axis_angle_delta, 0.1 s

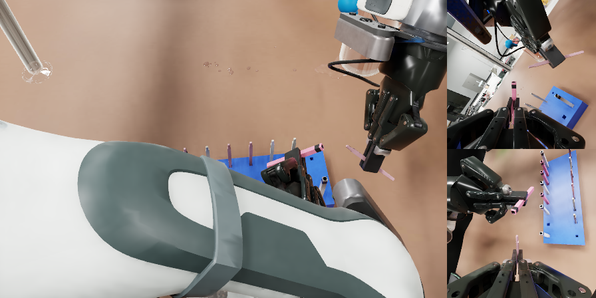R 327 -158 157, -56 27 -78, 83 17 -53, 4. L 318 -56 169, 94 0 -34, -27 -58 -77, 6. Camera 6 0 706, 52 6 -85, 5 -100 -5

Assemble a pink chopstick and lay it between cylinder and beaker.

right position: -0.8 -0.6 0.5; rotation: -0.88 0.40 0.27 9.1; gripper: 0.0
left position: -0.2 0.8 0.8; rotation: 0.91 0.21 -0.36 9.6; gripper: 0.0
